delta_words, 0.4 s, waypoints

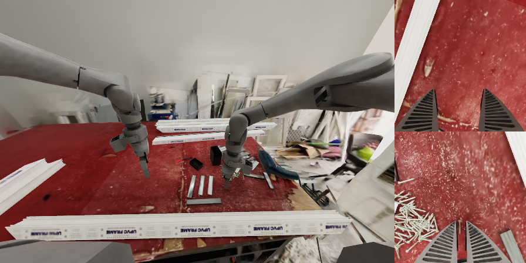R 162 574 392, 0 100 -1, -38 -1 -92, 15. L -262 443 402, 0 100 0, -41 0 91, 91. Base. Camera 595, 0 49 87, 100 0 0

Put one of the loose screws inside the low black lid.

R left 1 down 6 near 1 tipaway 0 close 1 L right 0 tipaway 0 open 1 B500500500
